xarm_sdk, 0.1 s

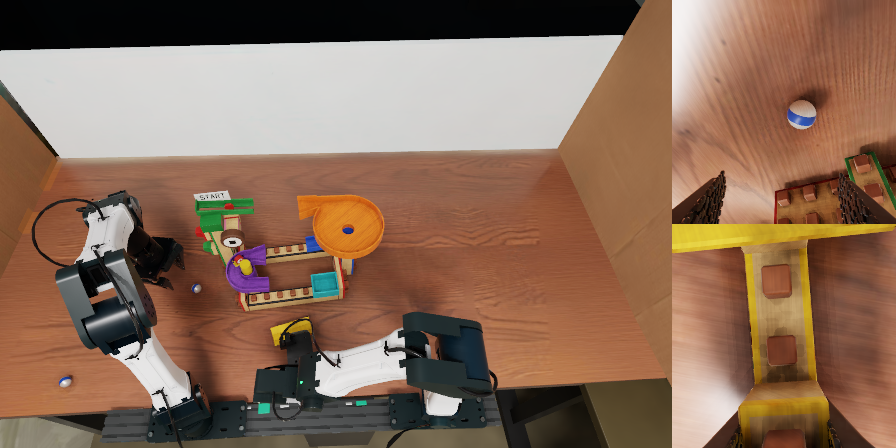R 88 31 35, 41 11 -91, 27 -96 0, 31. L 303 331 101, -4 -22 -97, 96 -29 3, 56. Camera -150 -30 964, 56 -2 -83, -4 -100 0
right.set_servo_cartesian([87.5, 30.9, 34.6, 179.9, -25.1, 15.9])
right.set_gripper_position(256)
left.set_servo_cartesian([303.0, 331.1, 101.5, 178.2, 13.0, 72.6])
left.set_gripper_position(467)

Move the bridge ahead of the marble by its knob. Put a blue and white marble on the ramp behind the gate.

right.set_servo_cartesian([87.6, 30.7, 34.4, 179.8, -25.2, 15.9])
right.set_gripper_position(0)
left.set_servo_cartesian([309.6, 327.4, 81.7, 179.7, 13.5, 75.5])
left.set_gripper_position(462)
